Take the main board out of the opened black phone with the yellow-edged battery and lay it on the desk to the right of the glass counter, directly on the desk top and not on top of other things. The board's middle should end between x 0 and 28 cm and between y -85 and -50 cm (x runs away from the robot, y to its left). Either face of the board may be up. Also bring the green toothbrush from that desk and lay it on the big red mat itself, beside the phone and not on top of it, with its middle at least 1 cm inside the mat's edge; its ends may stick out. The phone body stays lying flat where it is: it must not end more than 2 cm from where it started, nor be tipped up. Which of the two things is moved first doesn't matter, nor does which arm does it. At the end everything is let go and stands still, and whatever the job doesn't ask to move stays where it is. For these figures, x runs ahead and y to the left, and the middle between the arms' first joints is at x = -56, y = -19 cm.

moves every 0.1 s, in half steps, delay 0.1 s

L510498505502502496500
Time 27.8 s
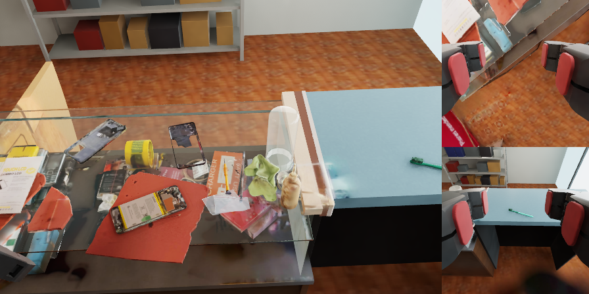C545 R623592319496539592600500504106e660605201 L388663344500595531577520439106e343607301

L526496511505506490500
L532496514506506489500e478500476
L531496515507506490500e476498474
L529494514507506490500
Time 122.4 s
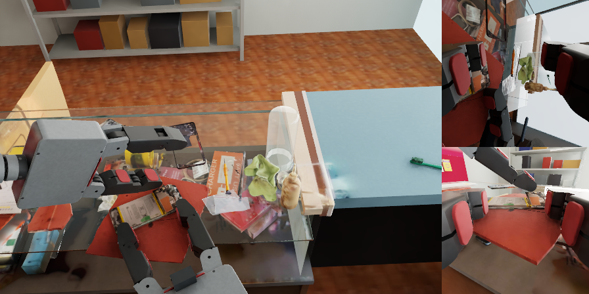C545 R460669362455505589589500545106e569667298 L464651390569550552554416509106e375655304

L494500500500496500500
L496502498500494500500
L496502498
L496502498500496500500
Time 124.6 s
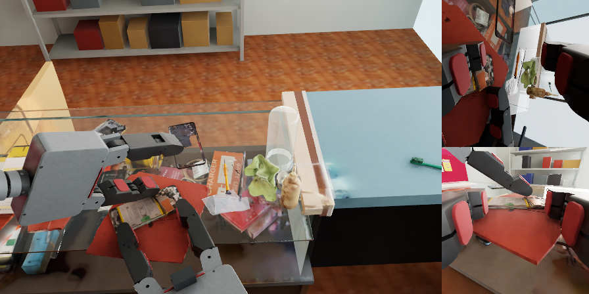C545 R460669362455505589589500545106e569667298 L462654388564551558553416516106e375659301

L501506499
L499504499
L496502498
L493502495
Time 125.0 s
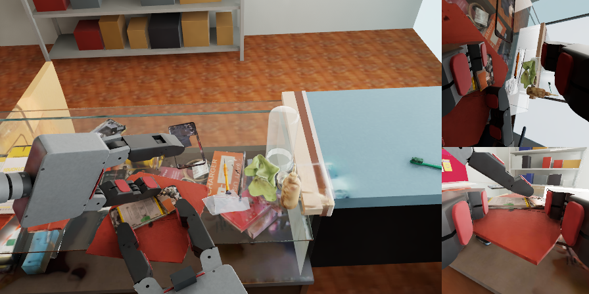C545 R460669362455505589589500545106e569667298 L462654388564550558552416515106e376660300

L492500494
L488500492500504500500
L486500491500508500500
L488502490500508500500
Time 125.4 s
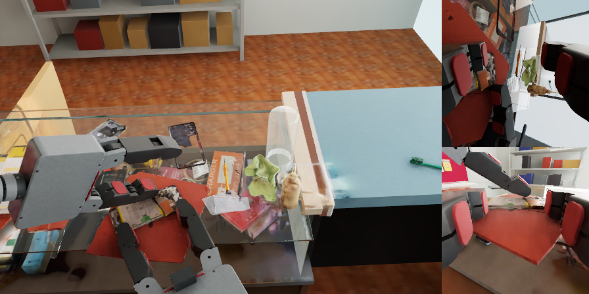C545 R460669362455505589589500545106e569667298 L461654386565551557553416514106e374660299

L488500490500508500500e497500500
L492500491500506500500e501500501
L493502493500504500500
L495500491500506500500
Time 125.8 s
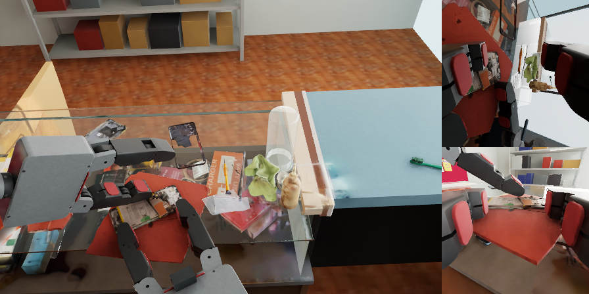C545 R460669362455505589589500545106e569667298 L458654384568550554553416512106e373660299

L493500493
L495502494500504500500
L496500493500504500500
L496500493500504500500
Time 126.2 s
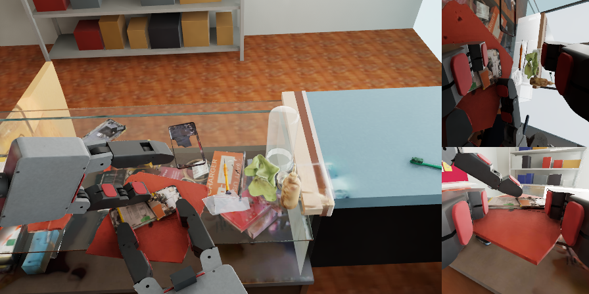C545 R460669362455505589589500545106e569667298 L457654383570550551553416510106e371660298

L497500494
L497500494500504500500
L497502494
L497502494
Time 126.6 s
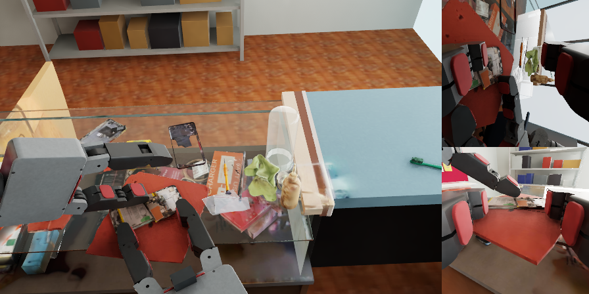C545 R460669362455505589589500545106e569667298 L457654381571550549553416509106e371659298

L497500497500502500500
L497500497
L499500496501504501500
L500500494
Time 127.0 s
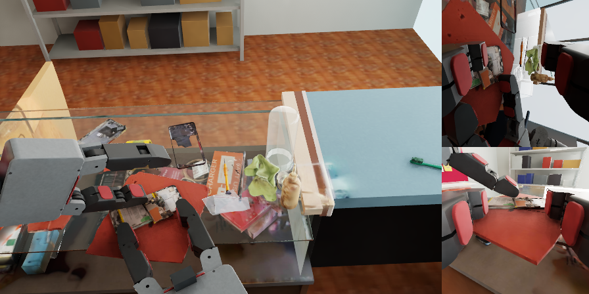C545 R460669362455505589589500545106e569667298 L456654381572550548554416508106e370659298

L500500494
L499502496499502501500
L499502496
L499500496500502500500
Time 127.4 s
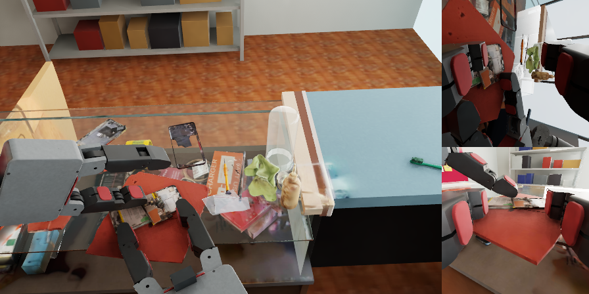C545 R460669362455505589589500545106e569667298 L456654380572551547554416507106e370659298

L499500496
L500502494500502500500
hold
hold
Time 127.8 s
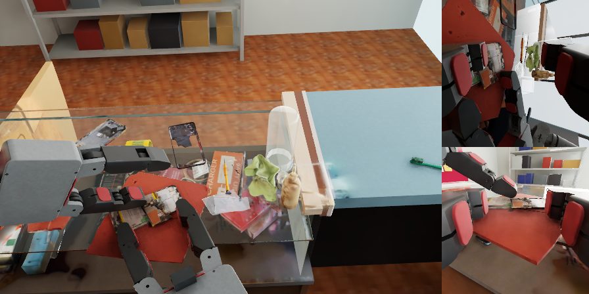C545 R460669362455505589589500545106e569667298 L456654379573551546554416506106e369659298

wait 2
L500500494
R503500497 L502500487500502500500
L502500493
R503500500 L502500493
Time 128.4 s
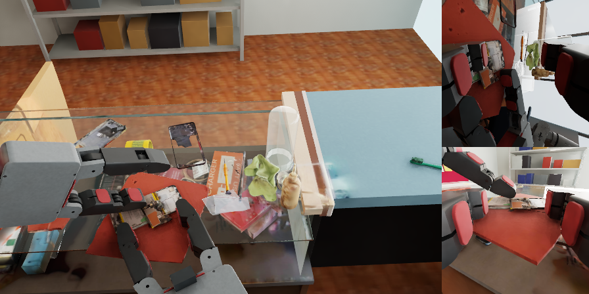C545 R460669362455505589589500545106e569667298 L456654378573551546554416506106e369659298

L503500489500502500500
R503500500 L503500489
L503500492
L502500493500502500500
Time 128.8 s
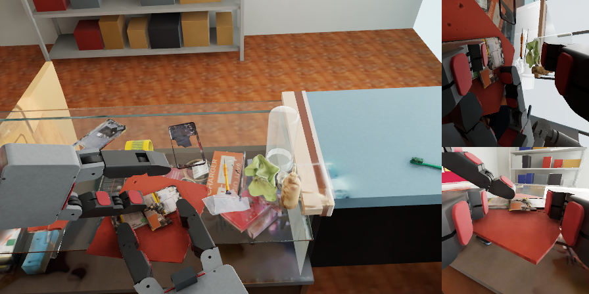C545 R460669362455506589589501545106e569667298 L457654376573551545554416505106e369659298

R500500500 L502500493
R503500500 L503500492
L502500493500502500500
L502502493
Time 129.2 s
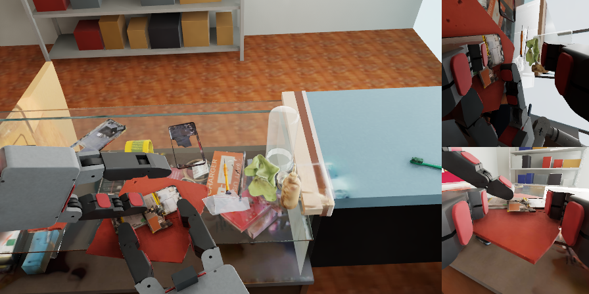C545 R460669362455506589589501545106e569667298 L457654374574551544554416505106e369660297

L502502496
L502500496
L502500496
L502500496500502500500
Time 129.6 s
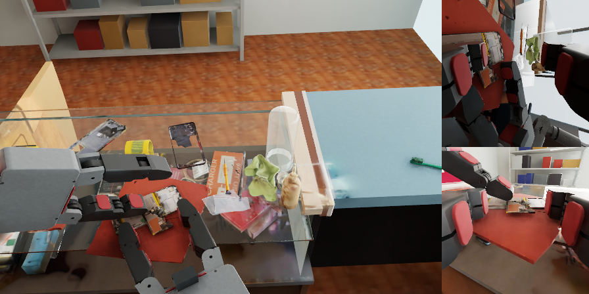C545 R460669362455506589589501545106e570667298 L457654373574550544554416504106e369660297

L502500496
R501500501 L502500496
L502500496
L500500494
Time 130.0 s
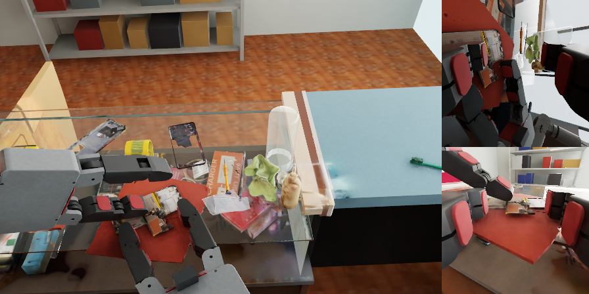C545 R461669362455506589589501545106e570667298 L458654372575550543554416504106e369660297

hold
L500500497
L502500496500502500500
L502500496
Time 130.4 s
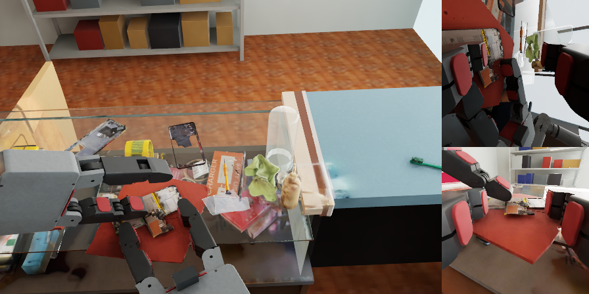C545 R461669362455506589589501545106e570667298 L458654371575550543554416504106e369660297

L502500496
hold
hold
hold
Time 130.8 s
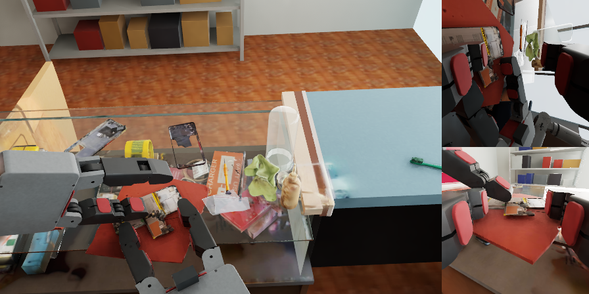C545 R461669362455506589589501545106e570667298 L458654371575550543554416503106e369660297

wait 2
R500502500500500500495
R501502501500500500495
R501500501500500500493
R501500501500500500493
R501500501500500500493
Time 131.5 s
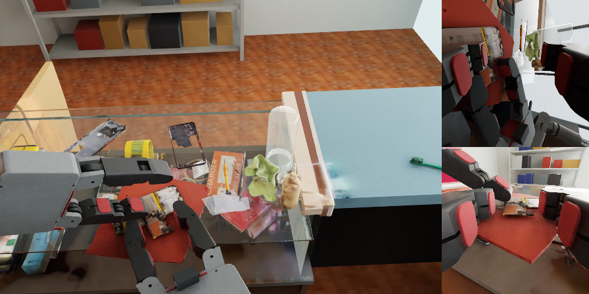C545 R461669363455505589589500545089e570667299 L458654371575550543554416503106e369660297

R501500501500500500493
R500500500499500501493
R499500501499500501493
R499500501500500500493
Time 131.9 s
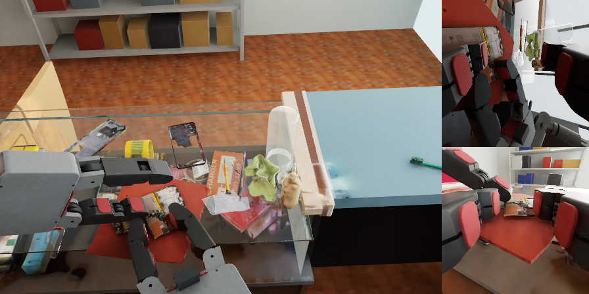C545 R461669363455506589589500545069e570667299 L458654371575550543554416503106e369660297

R500500500500500500493
R501500501
R500500503500500500493
R499500501500500500493
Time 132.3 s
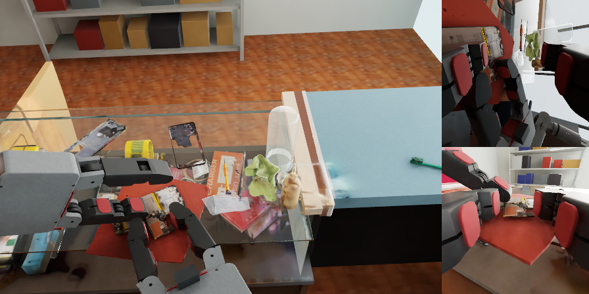C545 R461668363455505589589501545058e570667299 L458654371575551543554416504106e369660297

R500500500500500500505
hold
R500502500500500500509
hold
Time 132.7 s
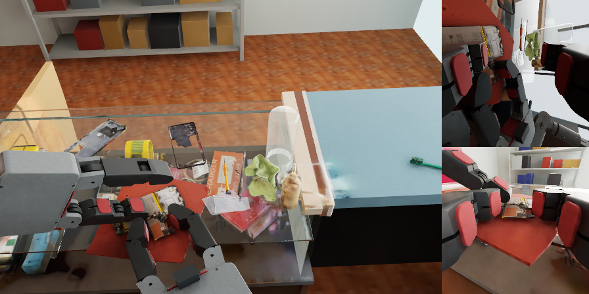C545 R461668363455505589589501545046e570667299 L458654370575550542554416504106e369660297

hold
R500500500500500500510
hold
R500500500500500500510
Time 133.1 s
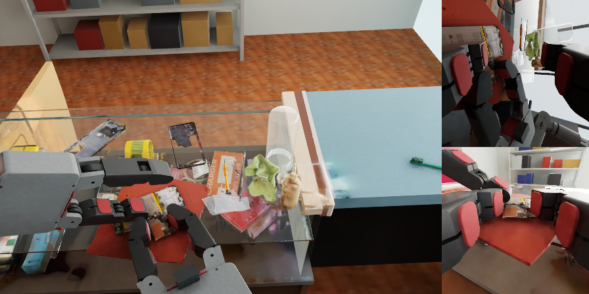C545 R461668363455505589589501545047e570667299 L458654370575550542554416504106e369660297

R500500500500500500506
R500500500500500500507
R500500500500500500506
R500500500500500500506
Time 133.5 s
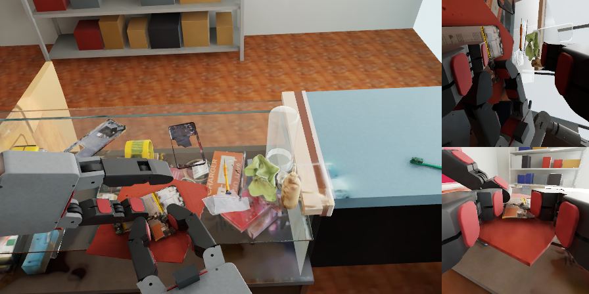C545 R461668363455506589589501545047e570667299 L458654370575550542554416504106e369660297

R500500500500500500508
hold
R500500500500500500510
hold
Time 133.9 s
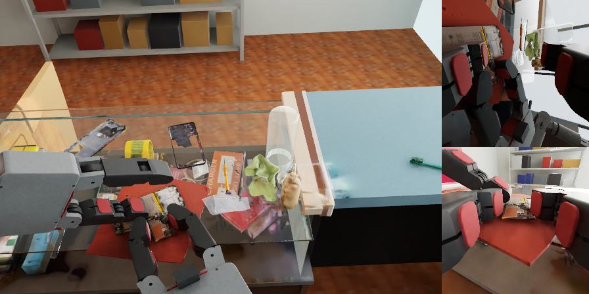C545 R461668363455506589589501545047e570667299 L458654370575550542554416504106e369660297

R500500500500500500509
hold
R500500500500500500510
hold
R500500500500500500509
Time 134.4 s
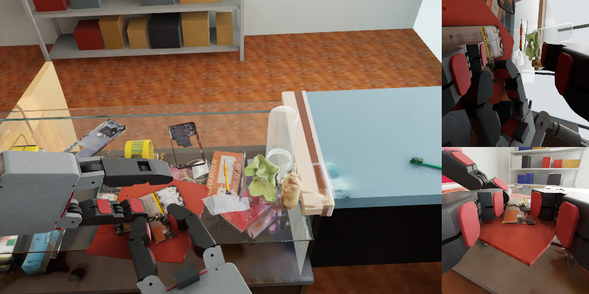C545 R461668363455505589589501545047e570667299 L458654370575551542554416504106e369660297

R500500500500500500506
R500500500500500500507
R500500500500500500509
R500500500500500500505
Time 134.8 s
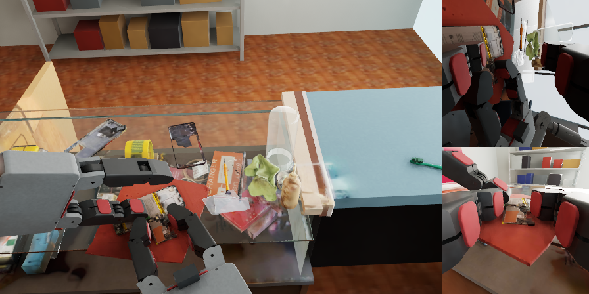C545 R461668363455505589589501545047e570667299 L458654370575551542554416504106e369660297

R500500500500500500508
hold
R500500500500500500509
hold
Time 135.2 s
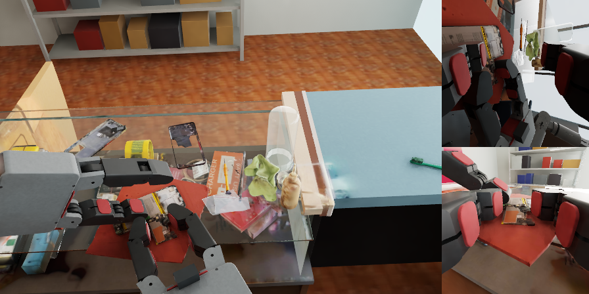C545 R461668363455505589589501545047e570667299 L458654370575551542554416504106e369660297

R500500500500500500510
hold
R500500500500500500508
R500500500500500500506
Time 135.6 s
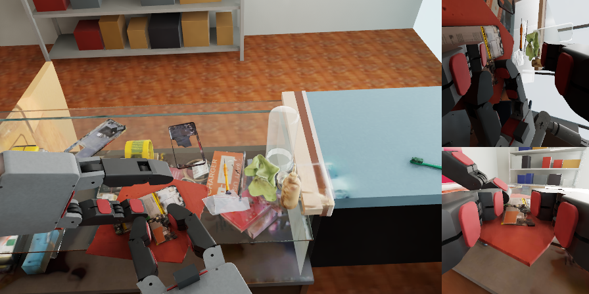C545 R461668363455505589589501545047e570667299 L458654370575551542554416504106e369660297

R500500500500500500506
R500500500500500500508
R500500500500500500505
R500500500500500500508
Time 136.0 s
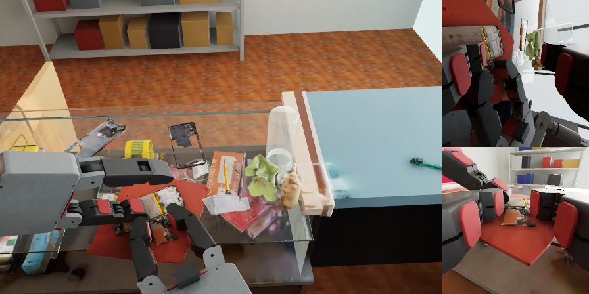C545 R461668363455505589589501545047e570667299 L458654370575551542554416504106e369660297

R500500500500500500507
R500500500500500500505
R500500500500500500507
R500500500500500500505
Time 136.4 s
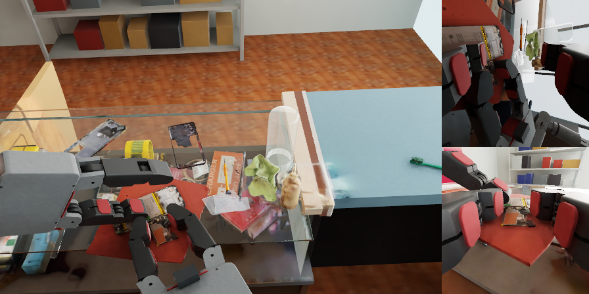C545 R461668363455505589589501545047e570667299 L458654370575551542554416504106e369660297

R500500500500500500509
hold
R500500500500500500510
hold
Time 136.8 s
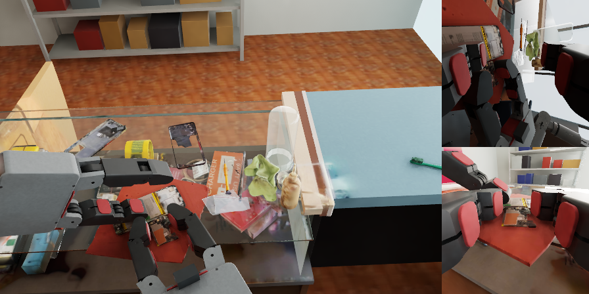C545 R461668363455505589589501545047e570667299 L458654370575551542554416504106e369660297

R500500500500500500510
hold
R500500500500500500509
hold
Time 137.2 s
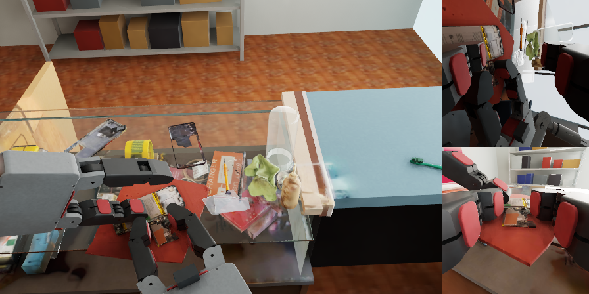C545 R461668363455505589589501545047e570667299 L458654370575551542554416504106e369660297

R500500500500500500510
hold
R500500500500500500508
hold
